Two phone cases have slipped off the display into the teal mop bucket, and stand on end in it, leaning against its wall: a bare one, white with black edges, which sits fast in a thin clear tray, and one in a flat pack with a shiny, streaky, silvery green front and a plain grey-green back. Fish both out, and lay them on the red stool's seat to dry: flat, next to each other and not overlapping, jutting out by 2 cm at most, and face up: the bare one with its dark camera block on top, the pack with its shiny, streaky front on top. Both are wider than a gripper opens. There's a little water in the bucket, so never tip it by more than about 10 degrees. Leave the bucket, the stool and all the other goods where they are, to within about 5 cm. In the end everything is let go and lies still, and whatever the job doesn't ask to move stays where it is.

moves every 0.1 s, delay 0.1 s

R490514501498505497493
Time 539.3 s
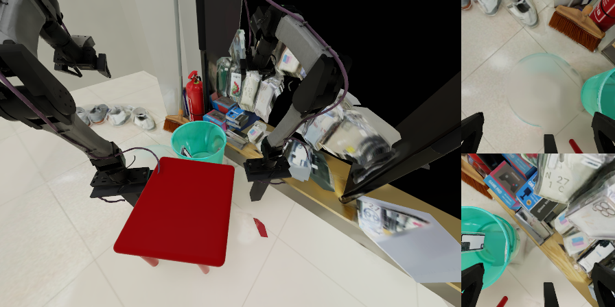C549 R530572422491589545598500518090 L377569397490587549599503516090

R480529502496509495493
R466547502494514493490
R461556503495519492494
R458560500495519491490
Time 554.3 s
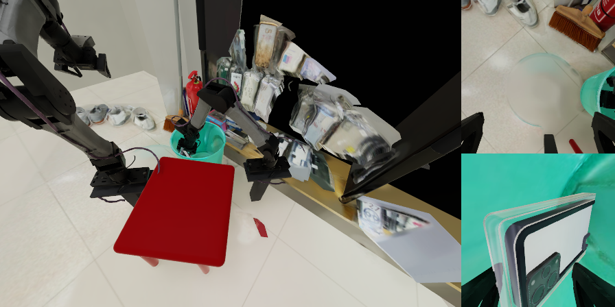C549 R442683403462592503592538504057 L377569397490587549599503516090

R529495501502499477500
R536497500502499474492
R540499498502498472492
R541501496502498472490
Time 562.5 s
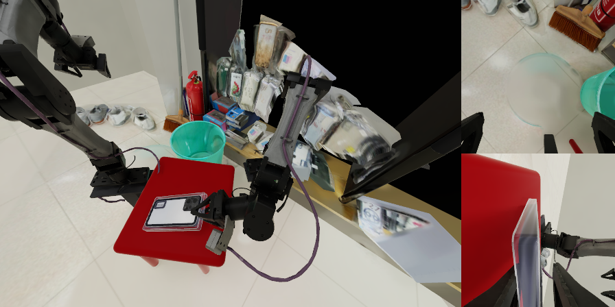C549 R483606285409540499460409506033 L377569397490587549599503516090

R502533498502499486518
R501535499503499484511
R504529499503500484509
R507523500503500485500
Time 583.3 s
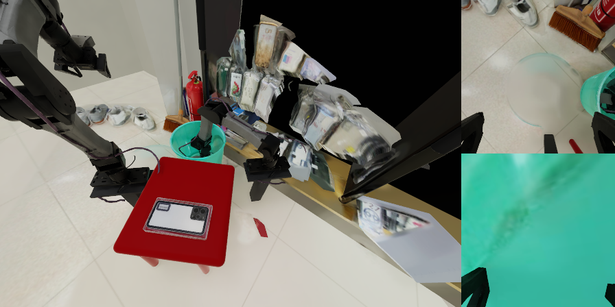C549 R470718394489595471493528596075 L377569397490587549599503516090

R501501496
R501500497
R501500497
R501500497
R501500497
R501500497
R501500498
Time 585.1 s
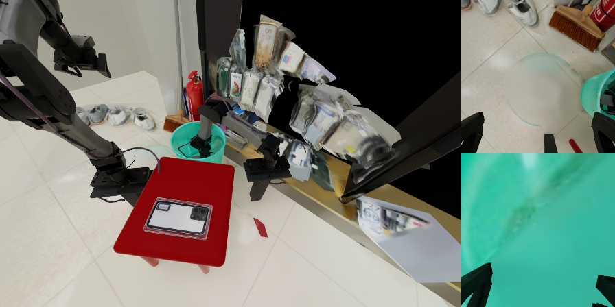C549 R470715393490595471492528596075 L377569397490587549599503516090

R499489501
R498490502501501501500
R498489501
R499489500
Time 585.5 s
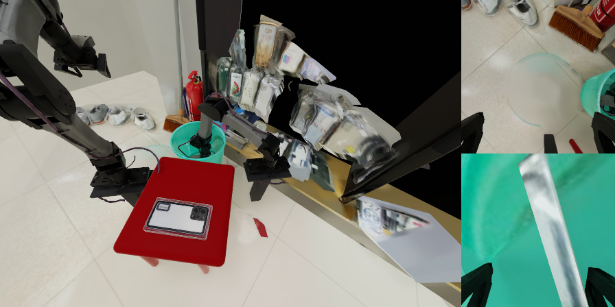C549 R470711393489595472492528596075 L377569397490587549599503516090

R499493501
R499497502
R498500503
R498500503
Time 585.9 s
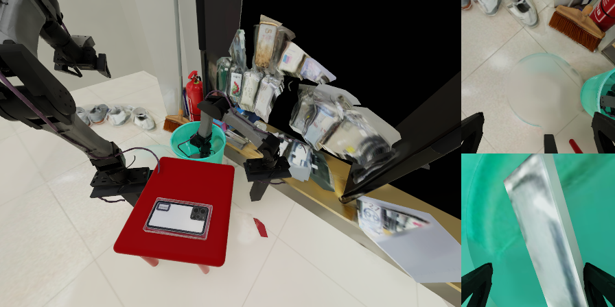C549 R470710392489595472493528596075 L377569397490587549599503516090

R498500503
R498500503
R498500503
R498500502
R498500502
R498500502
R498500502
R499500502
R498500502
R501498501501495501500
R503495500502491501500
R504492499502489501500
R505490498502488501500
R505491499502487501500
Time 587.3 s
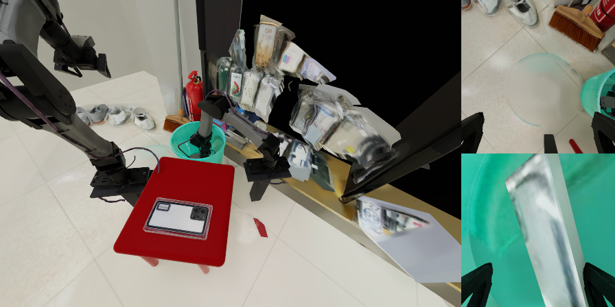C549 R471708392489595472488527596075 L377569397490587549599503516090

R505491500503487500500
R505491501503487500500
R505490501503487500500
R505490502503487500492
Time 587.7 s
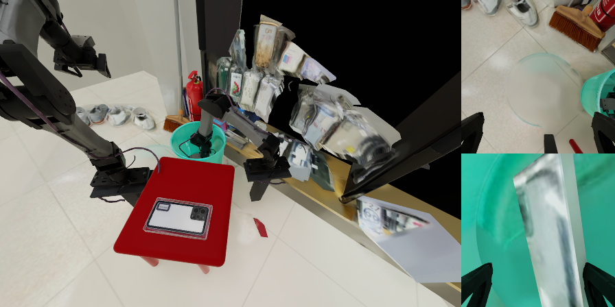C549 R472706391490595471478526594074 L377569397490587549599503516090

R505489502504487500492
R505490502504488500489
R506490501504488500493
R504491502504489500490
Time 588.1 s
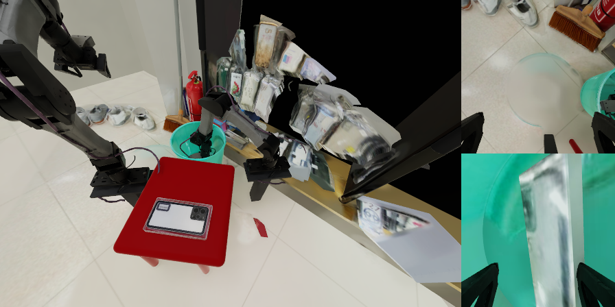C549 R472704391491596472471524592062 L377569397490587549599503516090

R503491502504491500493
R503491501503493500490
R504490499503494499493
R504491498503495499489
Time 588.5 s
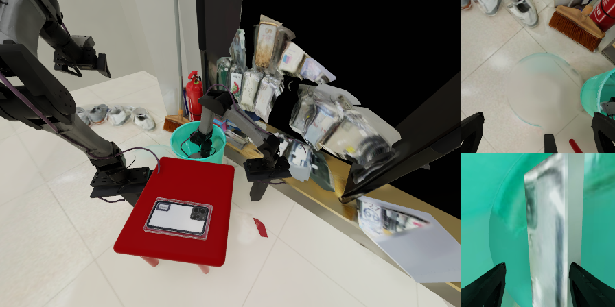C549 R473701390491596472466523591049 L377569397490587549599503516090

R503491498503496499492
R505492497502496499488
R506493497501497499492
R505494497500497499489
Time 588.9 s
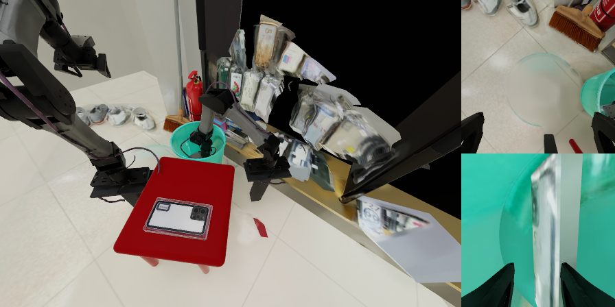C549 R474699388492596472465523591034 L377569397490587549599503516090

R504495497500497499493
R503496498499498499489
R502495497499498499493
R502495496498498500491
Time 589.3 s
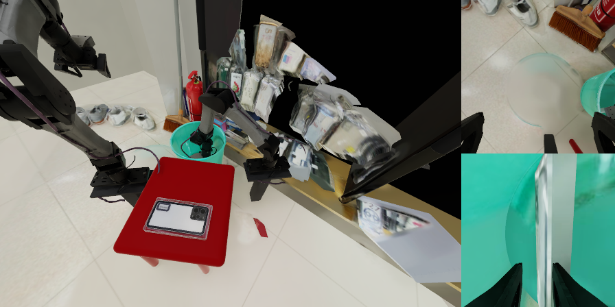C549 R475698387493596471465524590021 L377569397490587549599503516090

R503495495498498500494
R503495496498498500495
R502496497
R500496500
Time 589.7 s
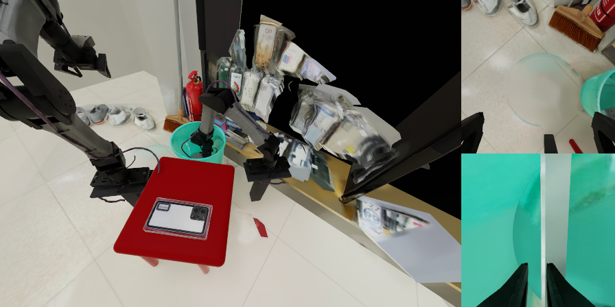C549 R476698385493595469465527590014 L377569397490587549599503516090

R499497501
R498497502
R498497503
R498497503
R498497503
R498497503
R498497503
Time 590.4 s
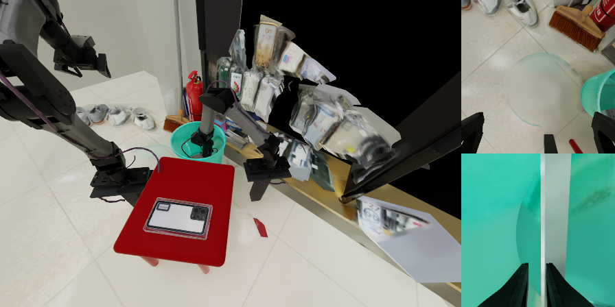C549 R476698384494595468465528589014 L377569397490587549599503516090

R498498503
R497498503
R497499503
R497499503
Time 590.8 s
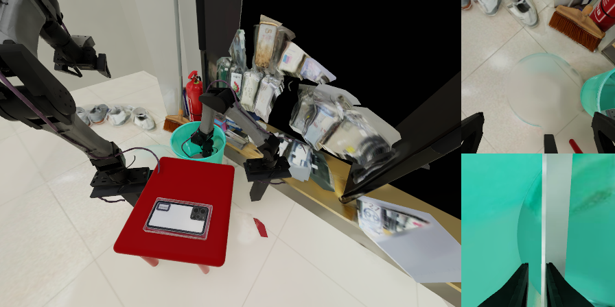C549 R476697384494595468463528589014 L377569397490587549599503516090

R498499503
R498500503
R498500502
R499500502
R498500502
R498500502
R499500502
R499500502
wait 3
R499501501
R500502500
R501502498
R502502496499500499500
R502502494
R503502493
R504502491498500499500
R505501490
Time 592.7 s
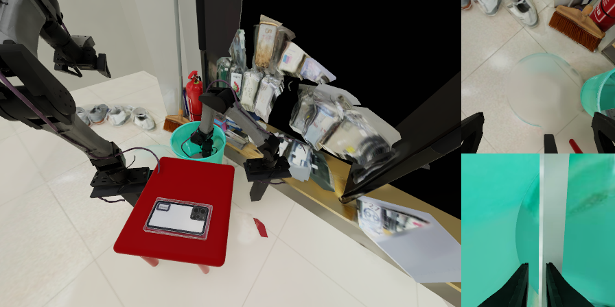C549 R476697385494595469463527589014 L377569397490587549599503516090

R505501490497500498500
R506501489497500498500
R506501489497501498500
R506501490497501498500
R506501490497501498500
R506501491497501498500
R506501491497501498500
R506501491497501498500
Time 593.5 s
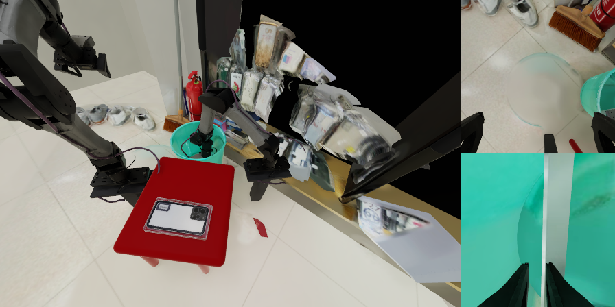C549 R476697384494595469462527589014 L377569397490587549599503516090

R505501493497501499500
R503501495
R502500497
R501500498
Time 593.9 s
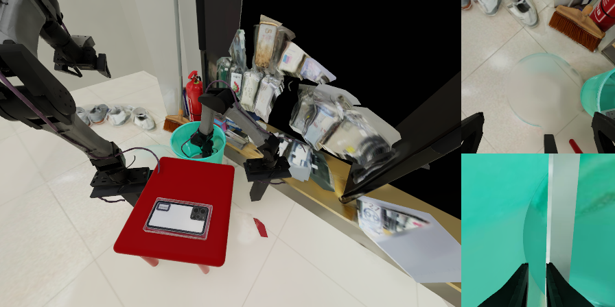C549 R477697382495594467463529588014 L377569397490587549599503516090

hold
hold
hold
hold
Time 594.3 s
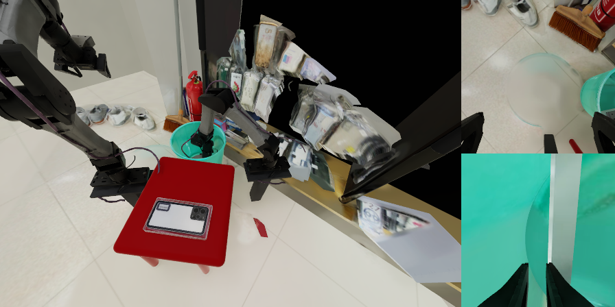C549 R477697382495594466463530588014 L377569397490587549599503516090

R501498501
R501496501
R500492501
R499488501
R498483502
R498480502
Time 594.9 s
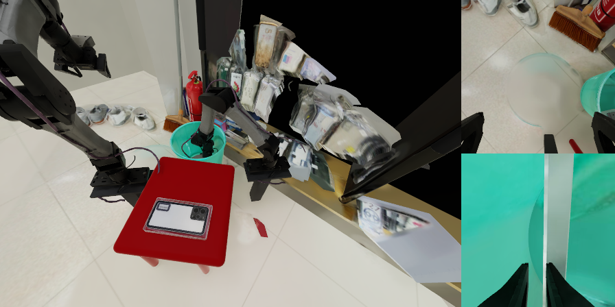C549 R477695381495594466463530588014 L377569397490587549599503516090

R499481504501500499512
R500483505501499498512
R501486507502499497519
R501486509503499496512
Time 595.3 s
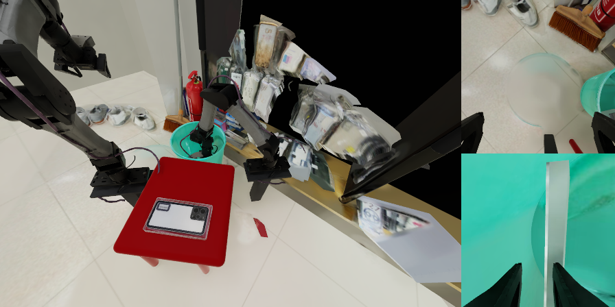C549 R477690382495594466463530588031 L377569397490587549599503516090

R499486511504498497518
R496484514505498497512
R495488515505498498507
R496492513505498499500
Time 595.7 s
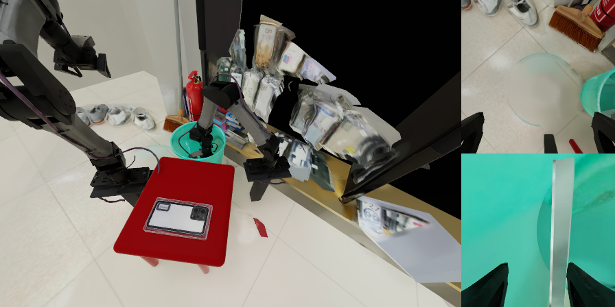C549 R477686382498594465464532588049 L377569397490587549599503516090

R498496511505498499500
R499497510505498499500
R498498510505498499500
R498497510505498500500
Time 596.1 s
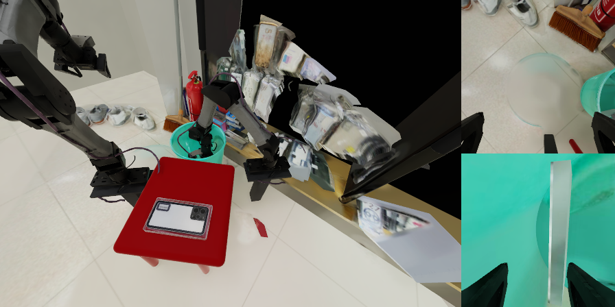C549 R477686382499594466464531588049 L377569397490587549599503516090

R497497509504498500500
R496498508503498501500
R497499505
R500500502
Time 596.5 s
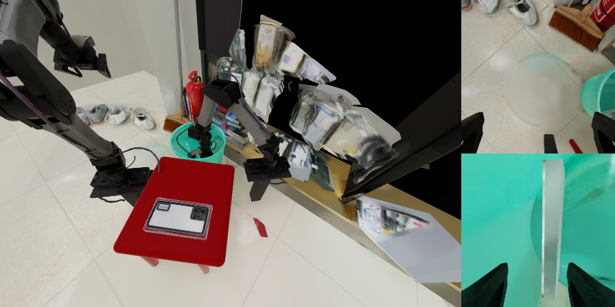C549 R476685385499595469463528588049 L377569397490587549599503516090

hold
hold
hold
R501506499499501500500
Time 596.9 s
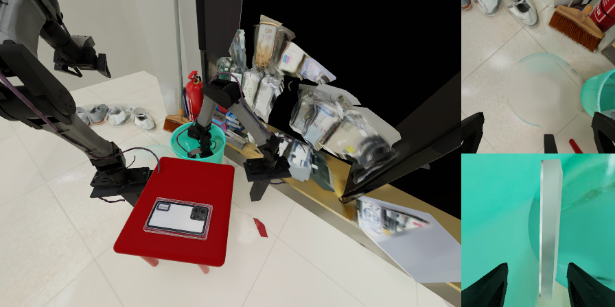C549 R476685385499595470462528588049 L377569397490587549599503516090

R500512499498502500500
R500517498497502501500
R499523497496502501500
R500529495495502501500
R500533493494502501500
R501533491495501502500
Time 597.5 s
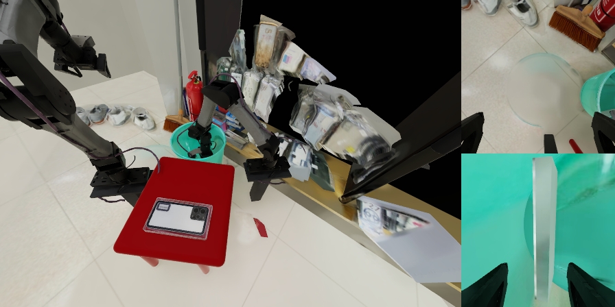C549 R477689386500595469464529589049 L377569397490587549599503516090

R499531491495501502500
R498530491496501503500
R498531491496501503500
R499532491496501502500
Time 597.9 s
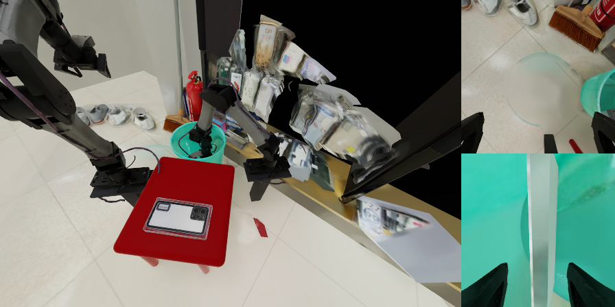C549 R477695386499595468464530589049 L377569397490587549599503516090

R499533492496501502500
R498530493497501502500
R499527493497501502500
R500522492497501502500
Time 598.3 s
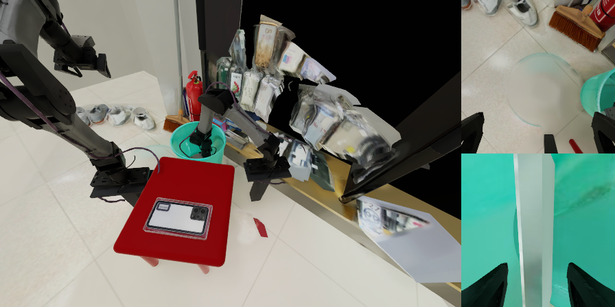C549 R476699386499595468464529589049 L377569397490587549599503516090

R500520492498501503500
R501518491498501502500
R503518491
R505517489497501500500
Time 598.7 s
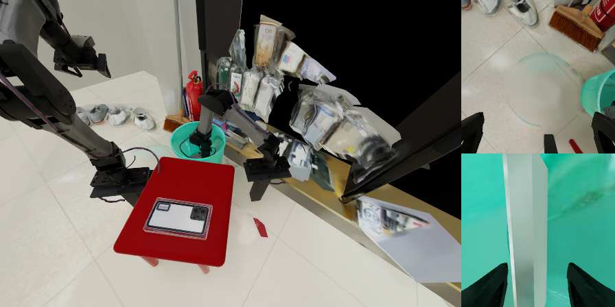C549 R475700387497595469463527589049 L377569397490587549599503516090

R506517489497501500500
R507517488497501500500
R507517488496501500500
R508514489496501499500
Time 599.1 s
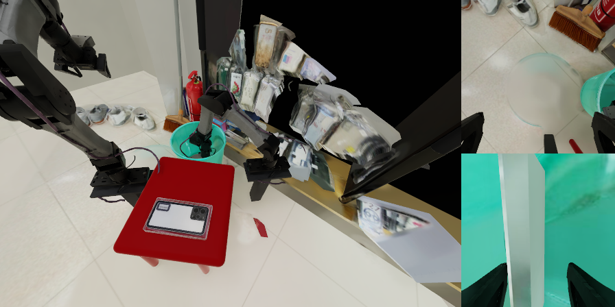C549 R475702386496595469463527589049 L377569397490587549599503516090

R506509491497501499500
R502503495
R499500498
hold
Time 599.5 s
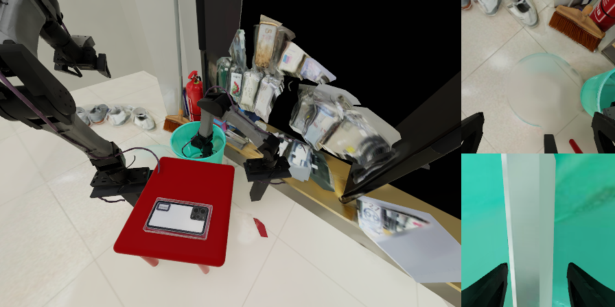C549 R477704384496594467464529589049 L377569397490587549599503516090

hold
hold
R500500501502500500500
R499500503503500501500
R498500505505499502495
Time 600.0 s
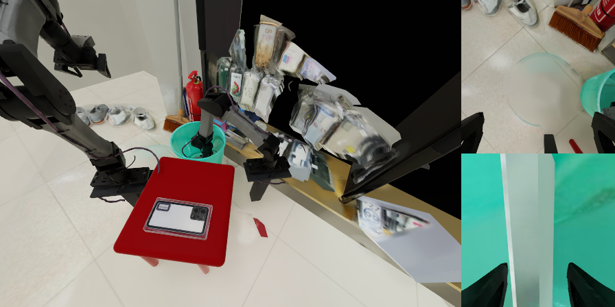C549 R477704384496594467465529589049 L377569397490587549599503516090

R496499508507499503495
R494498510509499503495
R492497513510499503500
R490495514509499503494
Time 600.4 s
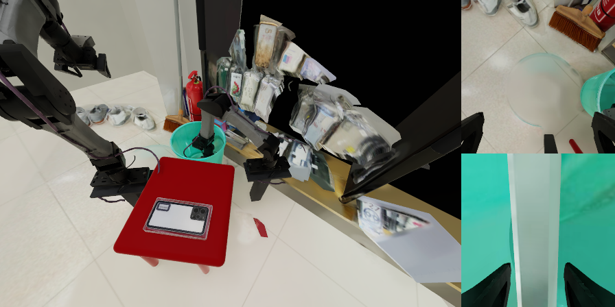C549 R478706383495595469464527589043 L377569397490587549599503516090

R489494515508500503495
R491493514507500502500
R492493513507500502500
R493493512506500501500
